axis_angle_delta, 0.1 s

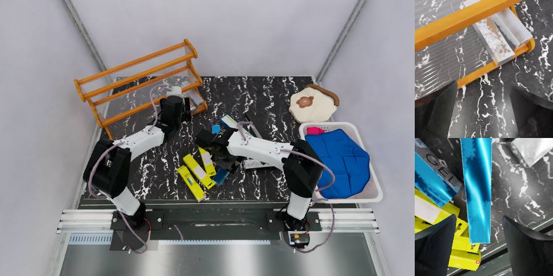R 205 -46 84, 30 -22 -93, -58 -81 0, 61. L 442 156 140, 90 0 -43, 1 -100 2, 68. Camera -170 9 941, 51 2 -86, 1 -100 -2

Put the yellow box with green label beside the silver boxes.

right position: -0.1 0.2 0.2; rotation: 0.94 0.24 -0.24 0.5; gripper: 6.0
left position: -0.1 0.4 -1.0; rotation: 0.87 0.33 0.37 1.3; gripper: 6.8
